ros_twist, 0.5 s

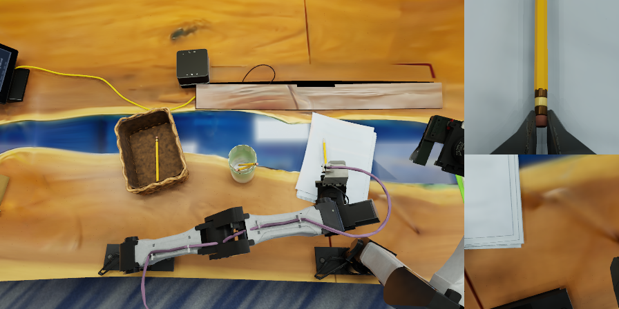R 210 -425 281, 48 -17 -86, -32 -95 1, 87. L 230 -260 40, 88 -13 -46, -4 -98 19, 6. Camera 0 -1 851, 37 5 -93, 2 -100 -4

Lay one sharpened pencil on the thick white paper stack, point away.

right_twist: {linear: {x: 0.000, y: 0.000, z: 0.000}, angular: {x: 0.00, y: 0.00, z: 0.00}}
right_gripper: {position: 0.087}
left_twist: {linear: {x: -0.001, y: -0.003, z: -0.015}, angular: {x: 0.03, y: -0.05, z: -0.01}}
left_gripper: {position: 0.000}
